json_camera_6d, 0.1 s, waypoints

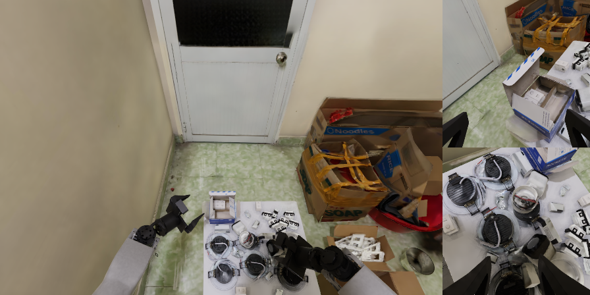R 200 355 740, -49 26 83, 48 -71 51, 44. L -104 226 846, 69 -31 65, 63 71 -32, 89. Base. Camera 985, 0 -66 -75
{"right": {"position": [0.200, 0.355, 0.740], "rotation": [-0.726, -0.650, -0.226, 0.484, -0.715, 0.505], "gripper": 0.044}, "left": {"position": [-0.104, 0.226, 0.846], "rotation": [0.365, -0.630, -0.685, 0.628, 0.710, -0.319], "gripper": 0.089}, "base": [0.000, 0.000, 0.000]}

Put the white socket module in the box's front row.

{"right": {"position": [0.189, 0.367, 0.734], "rotation": [-0.747, -0.618, -0.244, 0.424, -0.726, 0.541], "gripper": 0.045}, "left": {"position": [-0.100, 0.232, 0.852], "rotation": [0.369, -0.618, -0.694, 0.611, 0.724, -0.320], "gripper": 0.089}, "base": [0.000, 0.000, -0.001]}
